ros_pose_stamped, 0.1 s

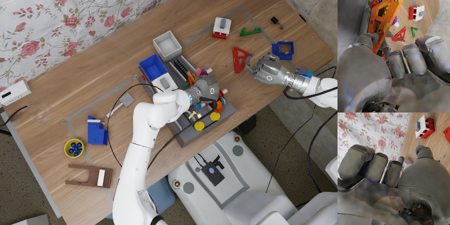R 456 -279 215, 81 -43 -40, -58 -73 -37, 35, tips -63 -139 237, -59 -182 237, -29 -143 139, -8 -143 134, 11 -149 126. L 472 -25 208, 51 -12 -85, -8 -99 10, 3, tips -57 160 215, -58 173 217, -33 153 124, -12 156 120, 8 161 112. Camera 275 271 1205, 20 -14 -97, -58 -81 0
right_pose: {position: {x: 0.4560, y: -0.2788, z: 0.2147}, orientation: {x: 0.753, y: -0.367, z: 0.545, w: 0.022}}
right_gripper: {position: 0.0345}
right_thumb: {thumb_x: -0.0634, thumb_y: -0.1389, thumb_z: 0.2369}
right_index: {index_x: -0.0593, index_y: -0.1822, index_z: 0.2373}
right_middle: {middle_x: -0.0291, middle_y: -0.1428, middle_z: 0.1389}
right_ring: {ring_x: -0.0083, ring_y: -0.1434, ring_z: 0.1342}
right_little: {little_x: 0.0114, little_y: -0.1489, little_z: 0.1260}
left_pose: {position: {x: 0.4718, y: -0.0248, z: 0.2084}, orientation: {x: 0.963, y: -0.024, z: 0.264, w: 0.056}}
left_gripper: {position: 0.0030}
left_thumb: {thumb_x: -0.0568, thumb_y: 0.1602, thumb_z: 0.2151}
left_index: {index_x: -0.0580, index_y: 0.1726, index_z: 0.2174}
left_middle: {middle_x: -0.0330, middle_y: 0.1534, middle_z: 0.1237}
left_ring: {ring_x: -0.0115, ring_y: 0.1557, ring_z: 0.1196}
left_little: {little_x: 0.0081, little_y: 0.1614, little_z: 0.1124}

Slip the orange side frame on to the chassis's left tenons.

right_pose: {position: {x: 0.4560, y: -0.2788, z: 0.2148}, orientation: {x: 0.753, y: -0.367, z: 0.546, w: 0.022}}
right_gripper: {position: 0.0367}
right_thumb: {thumb_x: -0.0633, thumb_y: -0.1391, thumb_z: 0.2369}
right_index: {index_x: -0.0591, index_y: -0.1819, index_z: 0.2372}
left_pose: {position: {x: 0.4712, y: -0.0308, z: 0.2093}, orientation: {x: 0.963, y: -0.031, z: 0.262, w: 0.056}}
left_gripper: {position: 0.0000}
left_thumb: {thumb_x: -0.0572, thumb_y: 0.1596, thumb_z: 0.2154}
left_middle: {middle_x: -0.0330, middle_y: 0.1535, middle_z: 0.1236}
